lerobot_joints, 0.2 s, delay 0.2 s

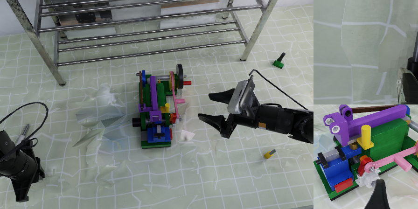R joints 4 98 -41 -71 -48 38, 367 -117 120, 54 72 -42, 81 -59 2, 60. L joints 12 95 -50 -1 48 -83, 269 352 36, 0 2 -100, 100 4 0, 11. Camera 92 59 676, 47 -7 -88, -14 -99 0
{"right_j1.pos": 4.0, "right_j2.pos": 97.8, "right_j3.pos": -40.8, "right_j4.pos": -71.0, "right_j5.pos": -48.1, "right_j6.pos": 37.9, "right_grip.pos": 59, "left_j1.pos": 11.5, "left_j2.pos": 94.7, "left_j3.pos": -50.3, "left_j4.pos": -0.6, "left_j5.pos": 48.1, "left_j6.pos": -83.1, "left_grip.pos": 11}

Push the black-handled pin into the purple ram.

{"right_j1.pos": 4.0, "right_j2.pos": 97.8, "right_j3.pos": -40.8, "right_j4.pos": -71.0, "right_j5.pos": -48.1, "right_j6.pos": 37.9, "right_grip.pos": 59, "left_j1.pos": 2.2, "left_j2.pos": 92.0, "left_j3.pos": -53.0, "left_j4.pos": 11.6, "left_j5.pos": 46.7, "left_j6.pos": -64.0, "left_grip.pos": 0}
